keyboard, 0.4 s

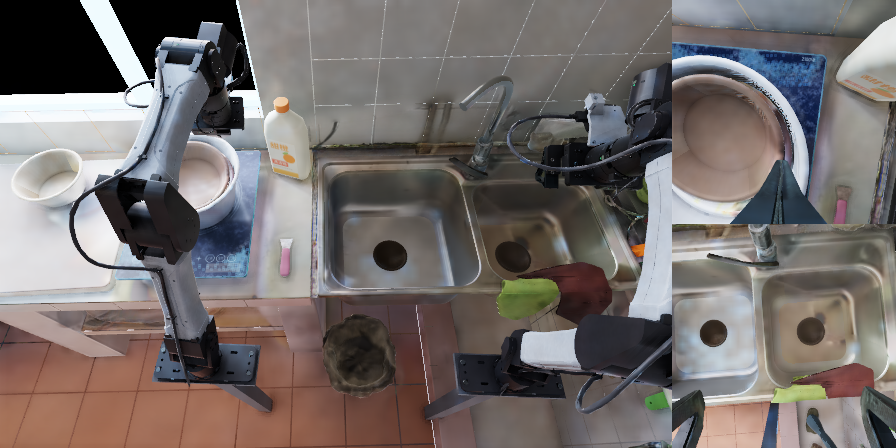R 402 522 417, 2 88 47, 100 -1 -3, 98. L -243 585 585, -16 93 33, 98 12 14, 0. Camera 1011, 0 85 52, 100 1 0

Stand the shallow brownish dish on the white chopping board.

L> f1
